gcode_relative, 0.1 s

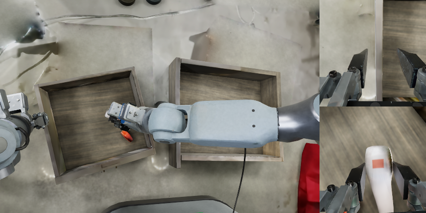R 357 191 83, 15 44 -88, 95 -33 0, 37. L 340 413 176, 20 5 -98, 24 -97 0, 40. Camera 296 195 871, 11 -22 -97, -2 -98 21

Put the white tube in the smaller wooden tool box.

T1 G91 G1 X-0.2 Y-0.1 Z-9.9 A0.0 B0.0 C0.0 S0.0
T2 G91 G1 X0.0 Y0.0 Z0.0 A0.0 B0.0 C0.0 S39.2
